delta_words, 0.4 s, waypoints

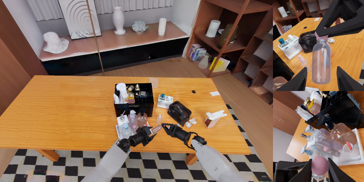R 167 747 411, -70 27 66, 57 77 29, 23. L 99 773 384, 82 24 52, 47 24 -85, 44. Base. Camera 999, 0 73 68, 100 0 0

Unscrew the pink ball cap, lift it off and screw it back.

R right 0 close 23 L right 28 down 1 away 16 tipaway 0 open 1 B500500500
